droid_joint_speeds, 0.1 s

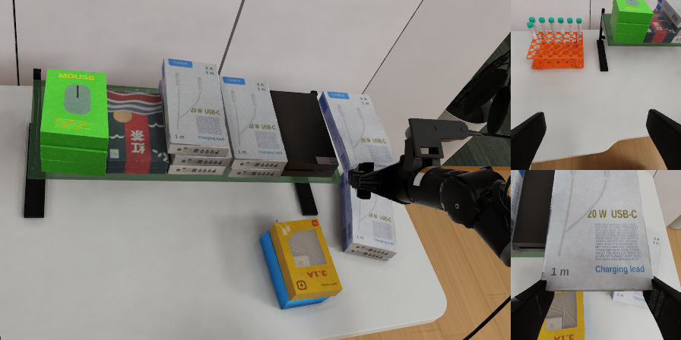R joints 0 61 -42 -10 37 13, 292 -321 238, 64 -6 -77, -8 -100 1, 85. L joints -6 1 -28 -1 65 -2, 101 293 267, 84 -13 -53, -12 -99 6, 100. Camera -110 200 859, 52 -38 -76, -25 -92 29

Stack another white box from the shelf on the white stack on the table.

[-0.63, 0.11, 0.83, 0.15, -0.92, -0.24, 0.30, 0.00, 0.00, 0.00, 0.00, 0.00, 0.00, 0.00]
